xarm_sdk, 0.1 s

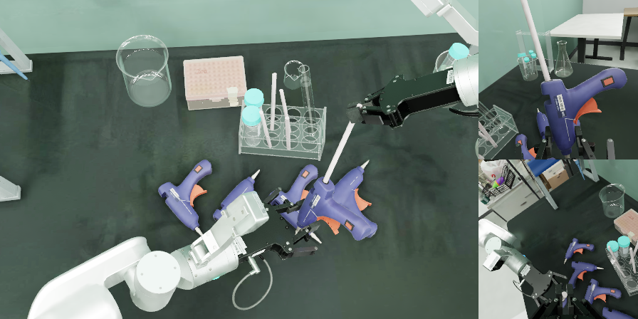R 487 -85 345, 6 82 -56, 86 -33 -39, 6. L 414 -29 159, 45 -86 -26, -89 -46 0, 31. Camera 68 78 1071, 44 -1 -90, -2 -100 0
right.set_servo_cartesian([486.7, -85.2, 345.2, -145.1, -46.6, 42.2])
right.set_gripper_position(72)
left.set_servo_cartesian([413.9, -28.9, 158.7, -179.2, -74.9, -63.2])
left.set_gripper_position(377)

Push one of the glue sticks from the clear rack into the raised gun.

right.set_servo_cartesian([485.7, -90.0, 342.6, -143.3, -47.7, 40.3])
right.set_gripper_position(0)
left.set_servo_cartesian([413.8, -28.9, 158.6, -179.1, -74.9, -63.2])
left.set_gripper_position(0)
